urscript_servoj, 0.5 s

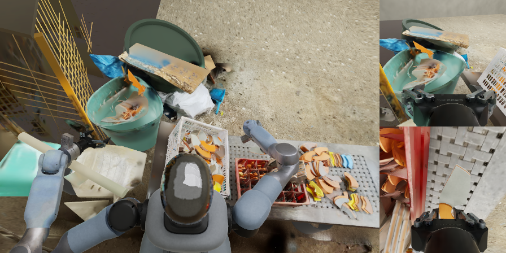R joints 14 50 -79 55 -20 -17 -73, 521 -518 98, -8 -55 -83, 98 13 -17, 33. L joints 129 -30 -105 -114 -65 35 33, 422 453 431, 77 -31 -56, -37 -93 0, 103. Camera -152 0 1447, 53 0 -85, 3 -100 2
servoj([0.2433, 0.8693, -1.3741, 0.9606, -0.3563, -0.3043, -1.2703]) # right
rq_move(173) # right
servoj([2.2457, -0.5182, -1.8291, -1.9848, -1.1308, 0.6184, 0.5699]) # left
rq_move(0) # left

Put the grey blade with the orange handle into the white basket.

servoj([0.2471, 0.8645, -1.3773, 0.9704, -0.3587, -0.3057, -1.2741]) # right
rq_move(255) # right
rq_move(8) # left
